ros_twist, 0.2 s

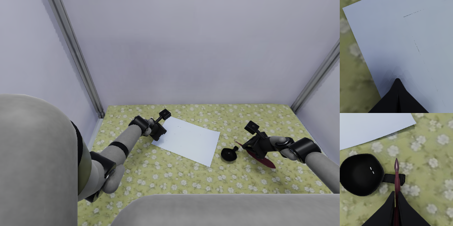R 478 -281 60, 41 45 -79, 74 -67 0, 4. L 590 93 13, 37 -43 -82, -76 -65 0, 0. Base. Camera 64 62 700, 70 -1 -72, 0 -100 1

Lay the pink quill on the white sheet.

right_twist: {linear: {x: 0.025, y: 0.134, z: -0.024}, angular: {x: 0.01, y: 0.14, z: -0.26}}
right_gripper: {position: 0.001}
left_twist: {linear: {x: 0.002, y: 0.002, z: 0.000}, angular: {x: 0.00, y: 0.00, z: 0.00}}
left_gripper: {position: 0.000}
cmd_vel: {linear: {x: 0.000, y: 0.000}, angular: {z: 0.00}}
